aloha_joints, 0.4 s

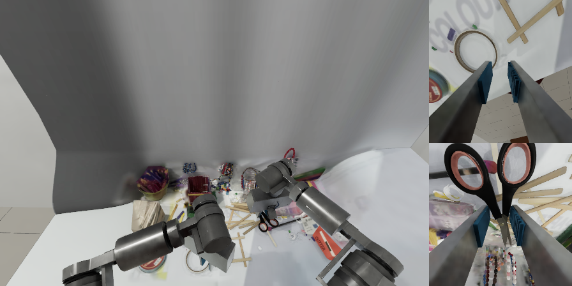R joints 151 -108 51 30 23 -81 23, 490 -175 38, 16 4 -99, -21 98 1, 28. L joints -118 -115 158 -69 -17 102 -42, 305 26 62, -1 1 -100, -50 -86 0, 21. Torso joints 166. Base. Camera 57 2 733, 77 1 -63, 1 -100 0
[-2.057, -2.014, 2.750, -1.196, -0.302, 1.780, -0.737, 0.29, 2.642, -1.884, 0.887, 0.526, 0.399, -1.407, 0.398, 0.37, 0.166, 0.000, 0.000, 0.000]

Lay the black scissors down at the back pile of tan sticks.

[-2.057, -2.014, 2.750, -1.196, -0.302, 1.780, -0.737, 0.29, 2.651, -1.894, 0.886, 0.484, 0.399, -1.382, 0.413, 0.29, 0.166, 0.000, 0.000, 0.000]
